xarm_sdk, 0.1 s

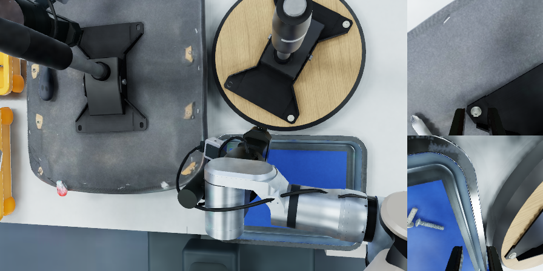R 235 -182 67, 25 -20 -95, 95 -15 28, 24. L 504 256 81, 16 -14 -98, -49 -87 4, 24. Camera 303 -200 866, -6 18 -98, 0 -98 -18
right.set_servo_cartesian([234.9, -182.5, 67.0, 163.6, 9.0, 78.4])
right.set_gripper_position(368)
left.set_servo_cartesian([503.6, 255.9, 81.4, 177.5, -11.7, -28.7])
left.set_gripper_position(372)

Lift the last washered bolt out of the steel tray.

right.set_servo_cartesian([204.4, -157.2, 55.5, 171.4, 2.3, 61.1])
right.set_gripper_position(371)
left.set_servo_cartesian([503.7, 255.9, 81.5, 177.4, -11.7, -28.7])
left.set_gripper_position(368)
